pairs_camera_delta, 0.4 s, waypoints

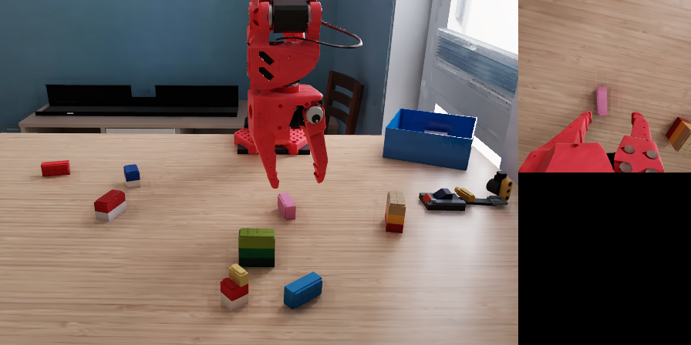R 32 2 499, 0 92 40, 98 -8 18, 39. Camera 245, 0 -92 -40

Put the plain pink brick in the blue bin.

position x=-2 y=+8 z=+5 rotation rx=-0.8 ry=+0.5 rz=+0.2 grip=-5
